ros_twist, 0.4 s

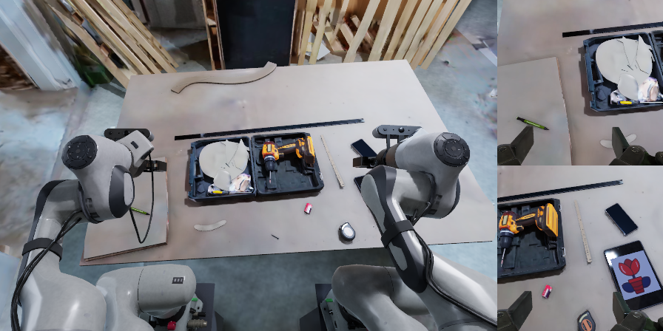R 361 -352 397, 49 0 -87, -4 -100 -2, 88. L 346 361 408, 47 0 -88, -1 -100 -1, 87. Camera -127 21 1122, 56 2 -83, 1 -100 -2

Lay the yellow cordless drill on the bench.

right_twist: {linear: {x: 0.183, y: 0.127, z: -0.121}, angular: {x: 0.14, y: 0.19, z: -0.78}}
right_gripper: {position: 0.088}
left_twist: {linear: {x: 0.000, y: 0.000, z: 0.000}, angular: {x: 0.00, y: 0.00, z: 0.00}}
left_gripper: {position: 0.088}
